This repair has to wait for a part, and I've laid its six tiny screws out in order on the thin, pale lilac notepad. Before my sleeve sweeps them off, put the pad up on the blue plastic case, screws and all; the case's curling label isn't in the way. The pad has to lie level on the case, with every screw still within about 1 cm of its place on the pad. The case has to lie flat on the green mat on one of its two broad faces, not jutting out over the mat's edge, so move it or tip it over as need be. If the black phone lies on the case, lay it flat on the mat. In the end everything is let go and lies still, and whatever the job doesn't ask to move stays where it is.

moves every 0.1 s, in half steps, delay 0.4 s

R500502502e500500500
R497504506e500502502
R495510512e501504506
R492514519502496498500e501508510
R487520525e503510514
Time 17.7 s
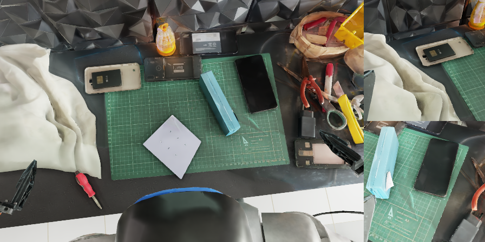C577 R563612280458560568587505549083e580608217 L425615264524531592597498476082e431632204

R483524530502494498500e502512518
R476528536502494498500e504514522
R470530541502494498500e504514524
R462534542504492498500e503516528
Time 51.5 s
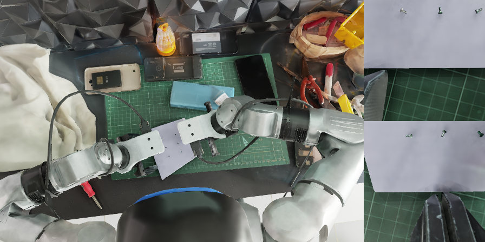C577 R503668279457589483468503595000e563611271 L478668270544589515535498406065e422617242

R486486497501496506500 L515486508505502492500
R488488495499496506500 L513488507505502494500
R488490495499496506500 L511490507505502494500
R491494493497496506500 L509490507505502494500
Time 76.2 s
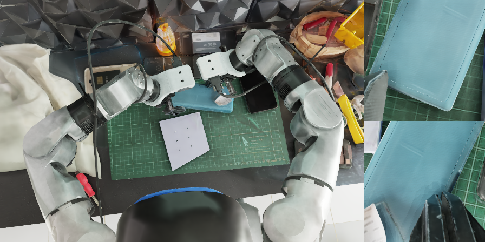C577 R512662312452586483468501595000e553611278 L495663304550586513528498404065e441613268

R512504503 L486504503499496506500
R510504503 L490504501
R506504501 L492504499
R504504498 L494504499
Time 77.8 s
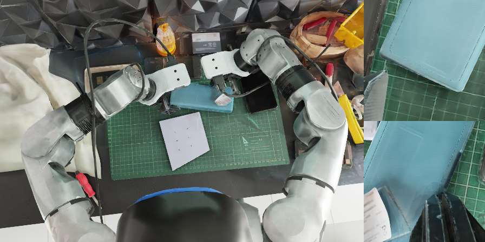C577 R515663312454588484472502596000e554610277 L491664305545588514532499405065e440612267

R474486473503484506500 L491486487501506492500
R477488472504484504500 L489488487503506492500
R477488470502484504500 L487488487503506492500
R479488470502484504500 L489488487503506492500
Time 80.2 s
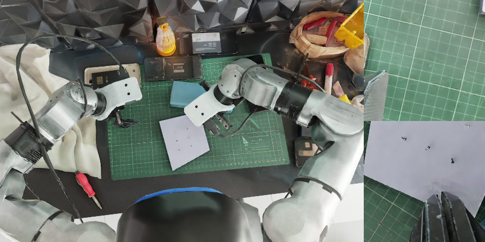C577 R507662287464587468438504579000e559608275 L467661296546588513532498405065e424606251

R485488490501492506500 L508492503504504496500
R485488492503492506500 L510492503505504494500
R483488490503492506500 L512494501503504494500
R485490492503492506500 L510494503
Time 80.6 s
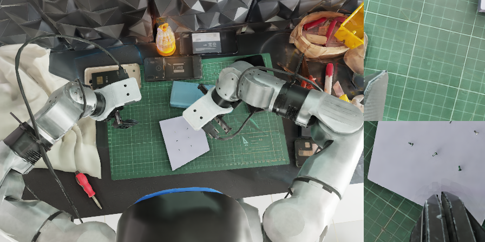C577 R506663285466588466436504577000e559607275 L467660296546588513532497405065e424606251

R487492493504492504500 L506494503
R486490495504492504500 L504496502
R485490492502490504500
R485490492502490504500
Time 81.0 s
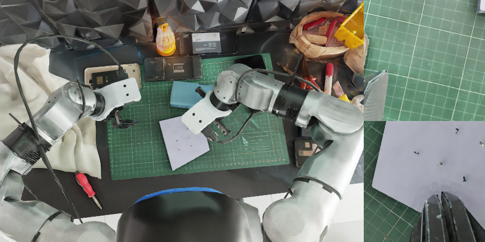C577 R505662283466587465434504575000e559607275 L467660296547587513531498405065e424606251

R485490492504492504500
R486490497504494504500
R488490499504494504500
R490490503504496504500
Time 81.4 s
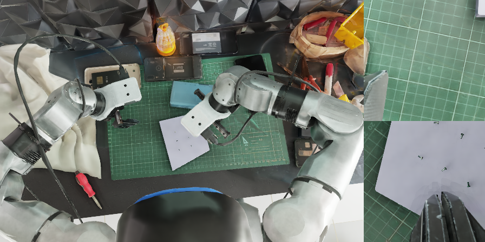C577 R505663282466587464432504573000e559607275 L468660296548587513530498405065e424606251

R488490503503496506500
R488488503503496506500
R490490501502496504500
R492492501
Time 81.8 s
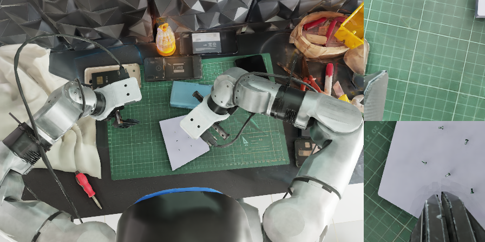C577 R505663281467587464431504572000e559607275 L468660296548587513530498405065e424606251

R496496500
hold
hold
hold
hold
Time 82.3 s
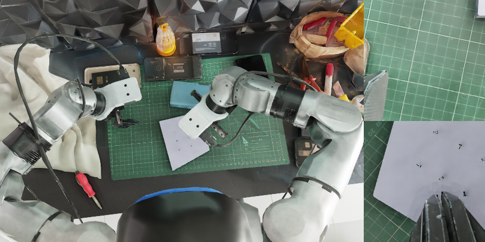C577 R503662281466587465430502571000e558607276 L468660296548587513530498405065e424606251

R491508493
R481518488
R472528481
R472538475
R484534482
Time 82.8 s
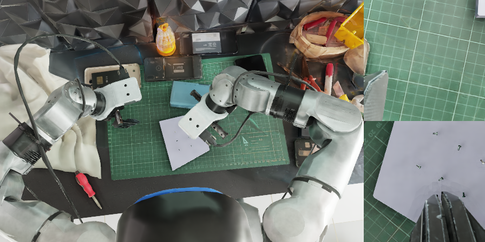C577 R503662281466587464429502571000e558607276 L468660296548587513530498405065e424606251

R495526489
R504518498
R506514501
R508510503
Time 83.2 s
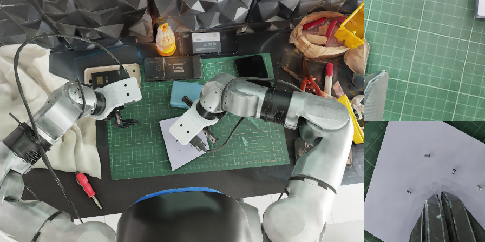C577 R498665278465587464429501571000e555610277 L468660296548587513530498405065e424606251

R510508503
R512506505
R512506505
R512504505
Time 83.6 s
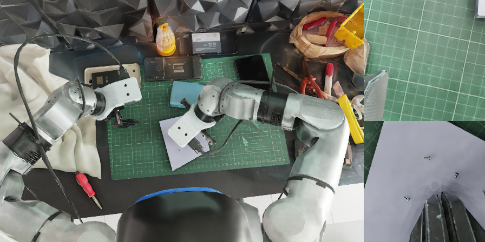C577 R498667278466587464430502571000e554611277 L468660296548587513530498405065e424606251

R512502503
R505496507
R497492510
R488496519
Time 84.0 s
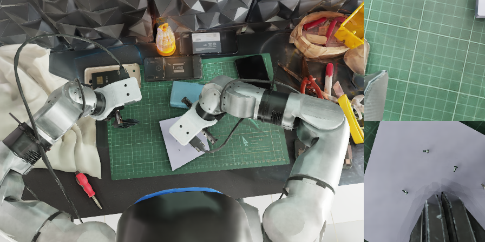C577 R498668279466587464429501571000e554611277 L468660296548587513530498405065e424606251

R484500523
R490508519
R497510512
R503508506
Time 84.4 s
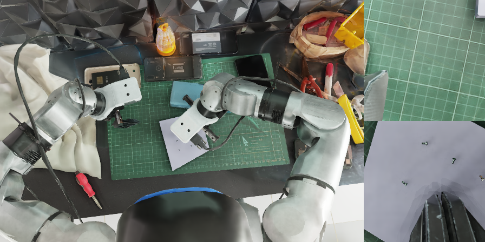C577 R499667281466587464429502571000e554611277 L468660296548587513530498405065e424606251

R508506505
R510506505
R512506505
R511504507
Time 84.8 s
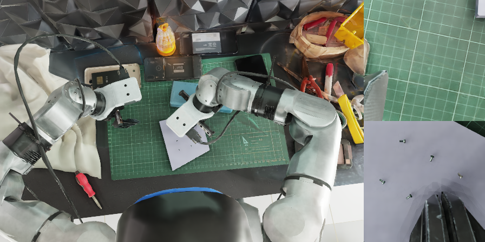C577 R497668283466587464430502571000e551612278 L468660296548587513530498405065e424606251

R511504507
R510500505
R508494505
R515484493
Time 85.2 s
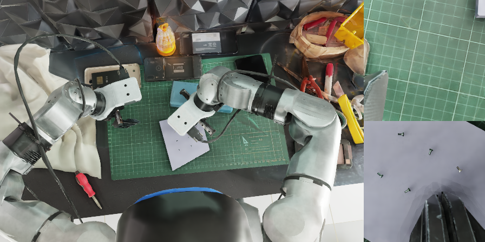C577 R497668284466587464429502571000e551612278 L468660296548587513530498405065e424606251

R520474484
R524470478
R522472476
R514484483
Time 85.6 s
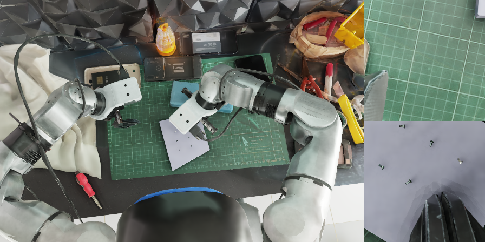C577 R499668285466587464430502571000e552611278 L468660296548587513530498405065e424606251

R505492492
hold
hold
hold
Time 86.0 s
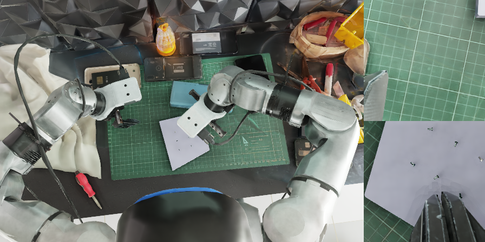C577 R503663282466587464430502571000e557608276 L468660296548587513530498405065e424606251

R492506495
R483512488
R477518484
R480520482
R485520484
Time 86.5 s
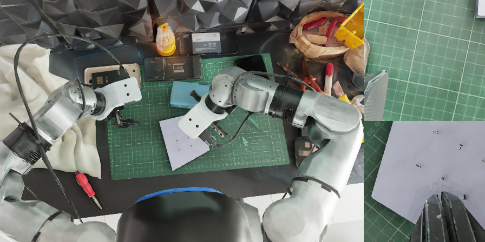C577 R503663281466587464430502571000e558608276 L468660296548587513530498405065e424606251

R489518487
R495514489
R499514492
R499516492
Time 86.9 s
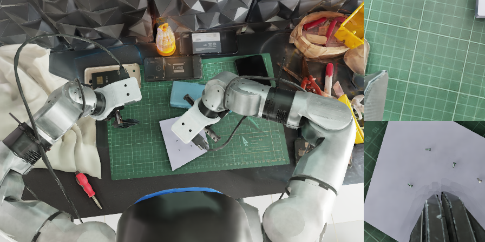C577 R499664279465587464430501571000e556609277 L468660296548587513530498405065e424606251

R499514492
R500516496
R504516498
R504518498
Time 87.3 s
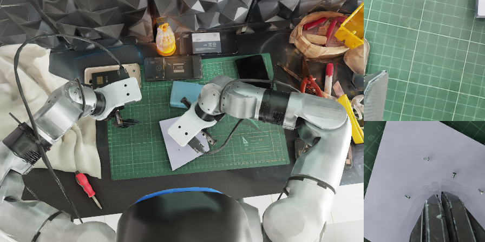C577 R498666278466587464430501571000e555610277 L468660296548587513530498405065e424606251

R504514498
R502512498
R502508496
R502506496
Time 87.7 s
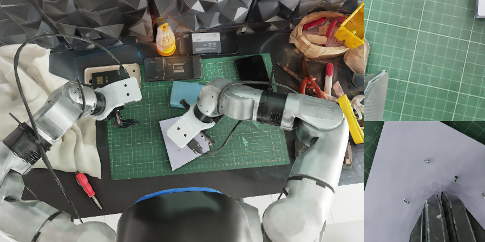C577 R497667278466587464430502571000e554611277 L468660296548587513530498405065e424606251

R502508496
R504508496
R504506496
R504506496
